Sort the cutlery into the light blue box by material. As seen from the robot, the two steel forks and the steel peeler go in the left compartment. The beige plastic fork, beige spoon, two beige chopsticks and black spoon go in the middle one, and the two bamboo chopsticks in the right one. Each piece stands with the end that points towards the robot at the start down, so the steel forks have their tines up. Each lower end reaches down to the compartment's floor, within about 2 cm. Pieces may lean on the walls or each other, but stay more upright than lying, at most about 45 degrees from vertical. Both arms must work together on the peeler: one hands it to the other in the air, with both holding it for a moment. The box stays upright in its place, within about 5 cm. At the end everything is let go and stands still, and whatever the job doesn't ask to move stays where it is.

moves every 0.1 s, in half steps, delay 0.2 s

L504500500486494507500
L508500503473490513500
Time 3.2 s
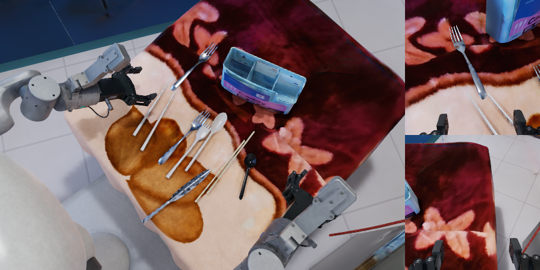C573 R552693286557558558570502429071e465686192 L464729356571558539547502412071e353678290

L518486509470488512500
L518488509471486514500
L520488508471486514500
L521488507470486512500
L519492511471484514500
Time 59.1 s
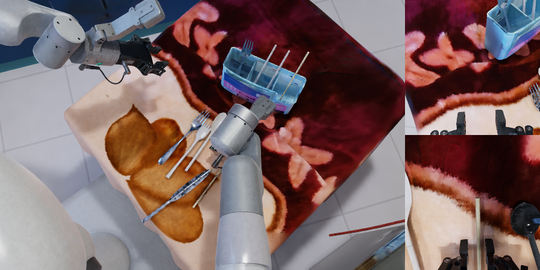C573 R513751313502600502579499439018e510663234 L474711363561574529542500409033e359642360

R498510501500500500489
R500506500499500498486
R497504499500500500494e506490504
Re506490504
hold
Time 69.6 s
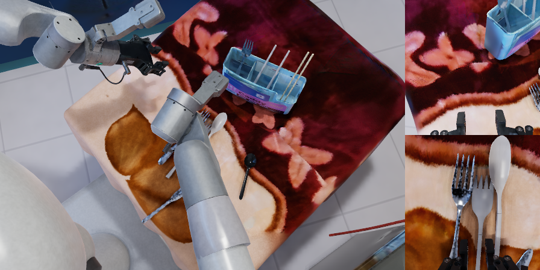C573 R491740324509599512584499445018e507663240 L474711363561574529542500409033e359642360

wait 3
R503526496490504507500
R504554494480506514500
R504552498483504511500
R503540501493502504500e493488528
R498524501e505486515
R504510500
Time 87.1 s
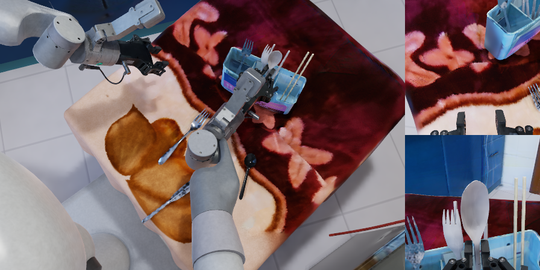C573 R537718360561521576578501437009e503668237 L474711363561574529542500409033e359642360

R504512507491500504493
R503508505495500503493
R502502504
hold
hold
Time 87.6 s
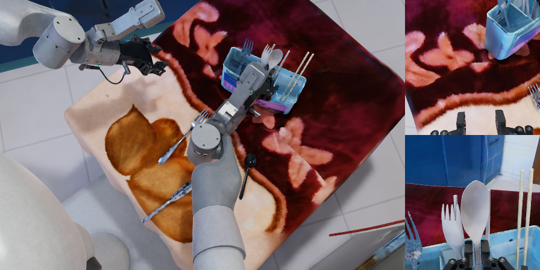C573 R538721361561526575578500437009e503667239 L474711363561574529542500409033e359642360

hold
R500500500500500500533
R500500500500500500533
R500500500500500500527
R500500500500500500508
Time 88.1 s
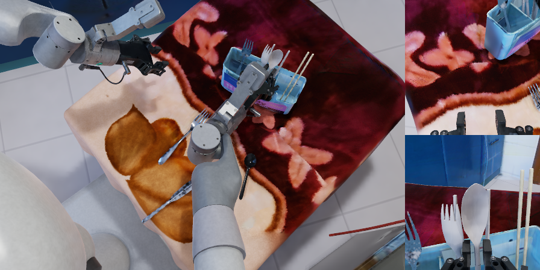C573 R538721361561526575578500437032e503667239 L474711363561574529542500409033e359642360

hold
hold
hold
R482490477
R466478457
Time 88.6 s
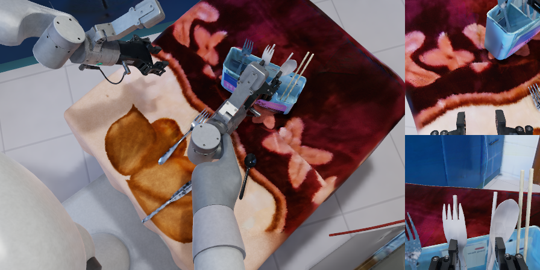C573 R538721361561526575578500437040e504667237 L474711363561574529542500409033e359642360

R455476444
R470486466
R476498460487496506500
R475502443478494511500
R480496450484494508500e521490447
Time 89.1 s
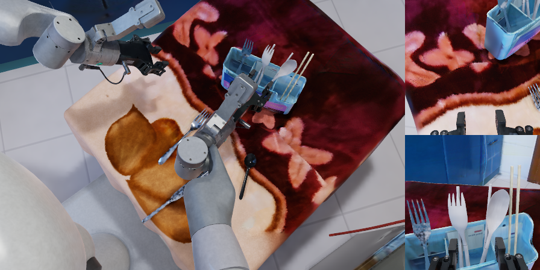C573 R530718351560530574578499438040e508666228 L474711363561574529542500409033e359642360

R490506461480492510500e517490458
R493520459474490515500
R503520456469490515500
R502518459469490515500
R503518461471490514500
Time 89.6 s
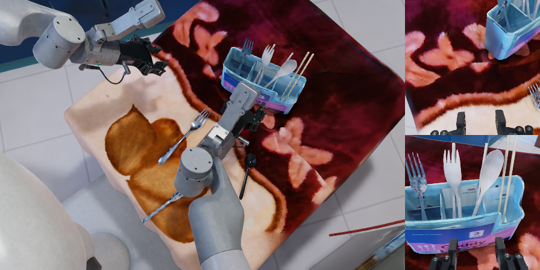C573 R527722338549553569583495445040e514662218 L474711363561574529542500409033e359642360

R502518459471490514500
R504520458469490515500
R504518458469490515500
R505518460469490515500
R507520459469490515500
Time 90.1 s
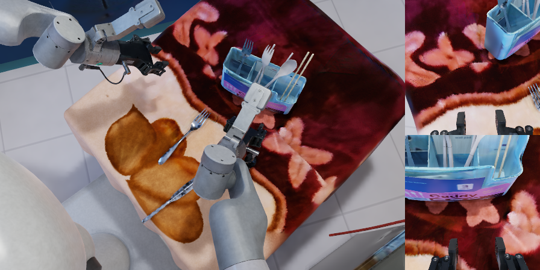C573 R525729328533577554589494455040e519656215 L474711363561574529542500409033e359642360

R508520458469492515500e507488505
R508520456469492515500e505492511
R503512479484494508500
R505510482486494507500
R501514475480494510500
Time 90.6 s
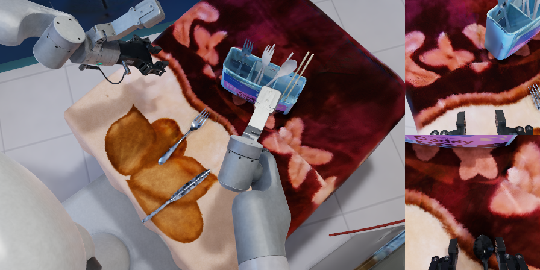C573 R526734318519592535593495463040e521652217 L474711363561574529542500409033e359642360

R503514474480494510500
R501506488489496505500
R503506488491498504500
R500508487491498504500
R502508486488496503500e511474517
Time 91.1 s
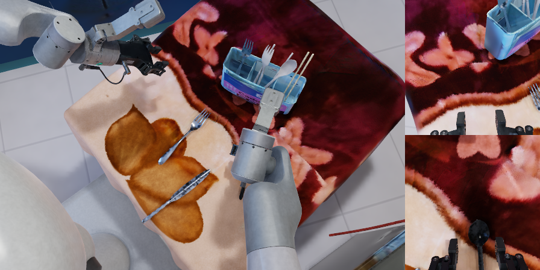C573 R525737313510597524595498468040e522650220 L474711363561574529542500409033e359642360

R500508487489496505500e512468521
R507504488490496503500
R506506486490496503500
R500504491493498504500
R502500495e506482508
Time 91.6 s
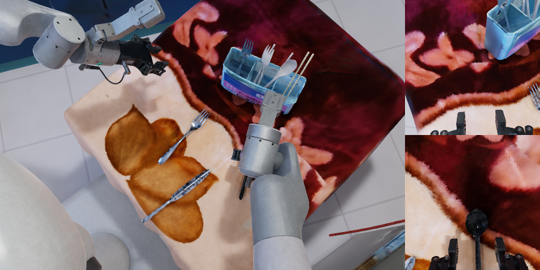C573 R525739309505599515596499471040e524646223 L474711363561574529542500409033e359642360

Re507482505
R504498500
hold
hold
hold
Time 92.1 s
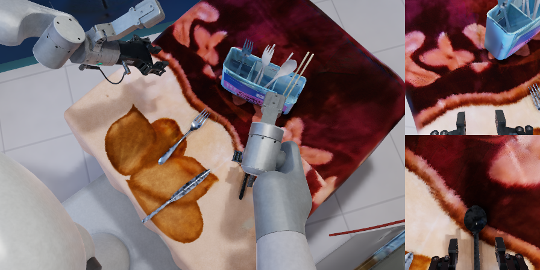C573 R525739309505599514596499471040e524644226 L474711363561574529542500409033e359642360

hold
R504518507492500502500
R507534514484500503500
R507540519484498503500
R508538516487500502500e479492570
R506532508492500502500e486488549
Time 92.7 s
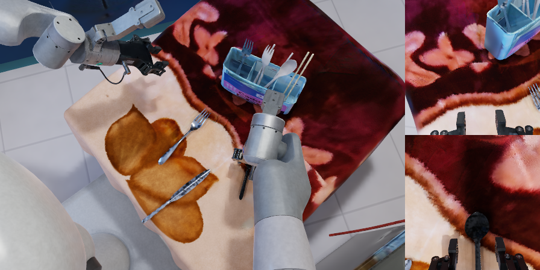C573 R526745311502600506596500472040e522645232 L474711363561574529542500409033e359642360

R509522505
R507516501
R502512499
R500508500499500498489e501486511
R500506500499500498489e502482513
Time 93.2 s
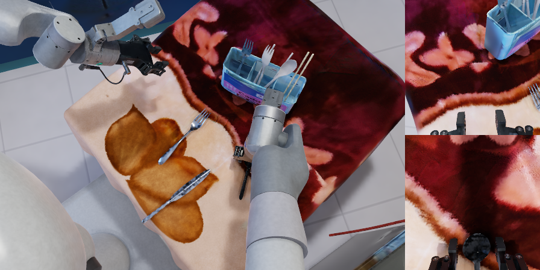C573 R527750312501600502596500472040e519644241 L474711363561574529542500409033e359642360

R502502499499500498484
R502500499500500500490
R500500500500500500494
R502500499502500499494
R502500499500500500494
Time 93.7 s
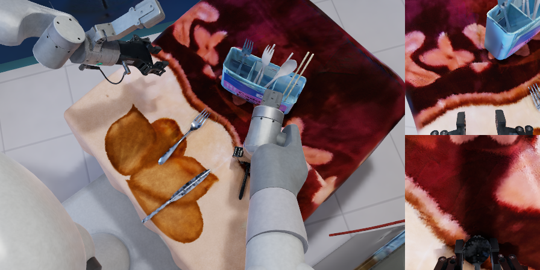C573 R526751312502600502596499471028e519642242 L474711363561574529542500409033e359642360

R500480500500500500504
R500460500
R502448504
R502448504
R499468503e511468499
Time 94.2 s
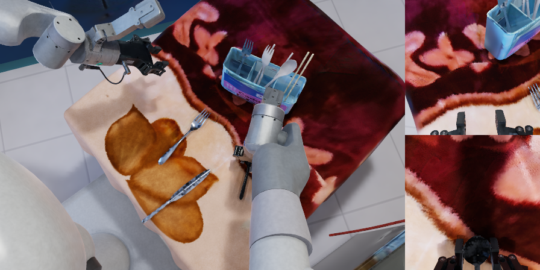C573 R527745312502600502596498471028e521640241 L474711363561574529542500409033e359642360

R499486503e506478504
R504496500
hold
hold
hold
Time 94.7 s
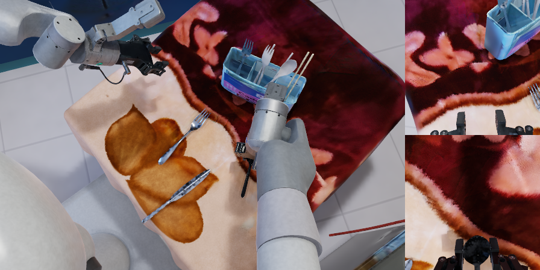C573 R527741312502600502596499471028e523635238 L474711363561574529542500409033e359642360

hold
R500482513514502493506
R502462523530506488500
R502452526534508488500
R503450525533506486500
R500450527533506486500
R502452526533508486500
R501454524533506486500
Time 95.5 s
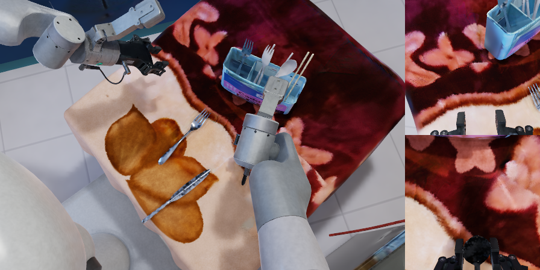C573 R528730319516594530594495465028e527634227 L474711363561574529542500409033e359642360

R498456523533506486500
R501454524533508486500
R498456523534506488500
R500456522533506486500e495526467
R502456521533508486500e494530474
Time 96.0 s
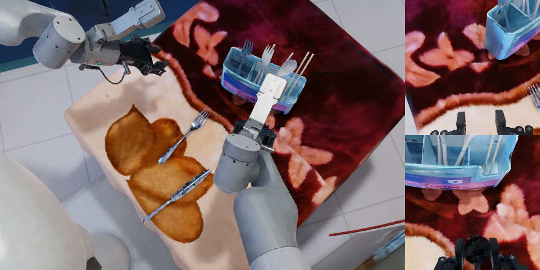C573 R529717327531577556591494458028e528635218 L474711363561574529542500409033e359642360

R498458523534508488500
R500458522533508486500
R500458522531506487500
R498460523531506487500
R499460525533506486500
